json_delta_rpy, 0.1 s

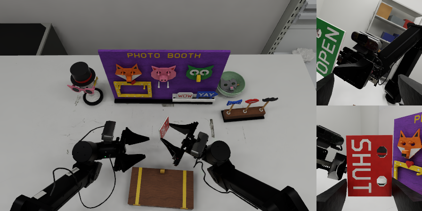R 304 -19 190, 46 87 16, 88 -47 0, 57. L 240 57 215, 3 -99 12, -91 2 41, 73. Camera 5 0 908, 49 1 -87, 1 -100 -1

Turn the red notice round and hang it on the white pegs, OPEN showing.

{"right": {"position": {"x": -15.3, "y": 1.2, "z": 4.9}, "rotation": {"roll": 2.3, "pitch": 5.9, "yaw": 5.6}, "grip": 0.19}, "left": {"position": {"x": 1.6, "y": -3.8, "z": 3.7}, "rotation": {"roll": -0.5, "pitch": 0.4, "yaw": 0.2}}}
